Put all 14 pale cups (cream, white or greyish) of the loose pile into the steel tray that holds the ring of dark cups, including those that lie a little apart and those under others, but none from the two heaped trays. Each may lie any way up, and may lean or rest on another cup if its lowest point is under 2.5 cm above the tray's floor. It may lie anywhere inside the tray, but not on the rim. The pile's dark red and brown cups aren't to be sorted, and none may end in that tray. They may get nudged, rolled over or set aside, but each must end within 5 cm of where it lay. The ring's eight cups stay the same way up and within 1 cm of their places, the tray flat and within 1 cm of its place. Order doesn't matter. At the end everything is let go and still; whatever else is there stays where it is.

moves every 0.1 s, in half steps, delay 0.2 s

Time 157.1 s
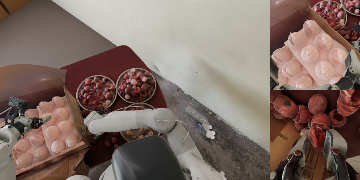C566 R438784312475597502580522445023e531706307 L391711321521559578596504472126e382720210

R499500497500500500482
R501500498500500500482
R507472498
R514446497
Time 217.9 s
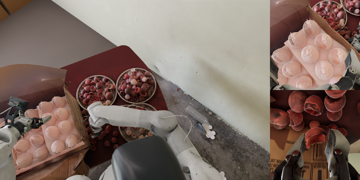C566 R438782311472595485556503417036e533721306 L391711321521559578596504472126e382720210

R498516499496498499490
R498514499496498501490
R498512499
R500512500498496499490
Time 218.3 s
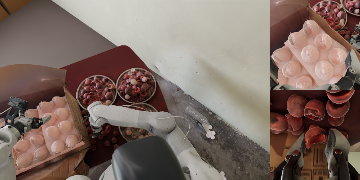C566 R438785311473595482557501418036e531723305 L391711321521559578596504472126e382720210

R499512502
R497506501e498512495
Re501510498
hold
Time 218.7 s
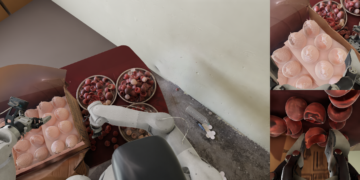C566 R438787311473594481559500419036e531724305 L391711321521559578596504472126e382720210

hold
hold
R500500500499500502514
R500500500499500502509
R500500500500500500507
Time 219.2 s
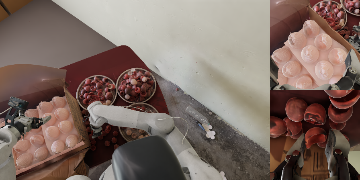C566 R437787311473594480559500419037e530725304 L391711321521559578596504472126e382720210

hold
hold
hold
R514462509502494501500
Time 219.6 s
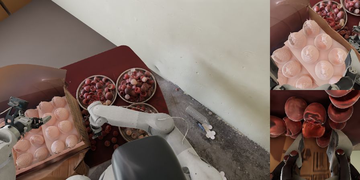C566 R437787311473594480559500419045e531724305 L391711321521559578596504472126e382720210

R524424515504486501500
R542420524509476503500
R557438525512466502500
R569462525512466502500
R569474521512470502500e568378529
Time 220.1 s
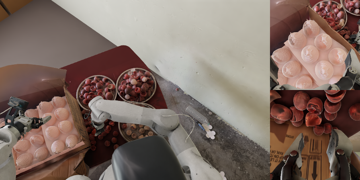C566 R444775314475595480569503428045e536718308 L391711321521559578596504472126e382720210

R553486513508478501500e538316507
R572490531514474497500e515274476
R595490548519470494500e514298456
R593490543515474495500e516354461
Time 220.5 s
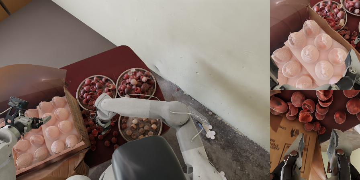C566 R452770314474594479581509442045e545701312 L391711321521559578596504472126e382720210

R602486542515470495500e531392467
R597484538514470497500e545432480
R565488522510480497500
R557490514506478500500
